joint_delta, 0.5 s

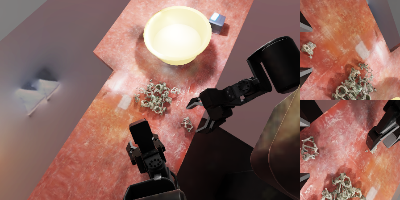R joints 32 -33 38 -133 4 46 3, 152 -37 42, 38 48 -79, 79 -62 0, 76. L joints 23 41 -28 -129 29 45 17, 253 121 43, 52 -32 -79, -53 -85 -1, 60. Camera 161 208 711, 21 -31 -93, -83 -56 0

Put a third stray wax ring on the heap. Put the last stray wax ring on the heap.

R459531523562508484506497 L464475474558478480480497
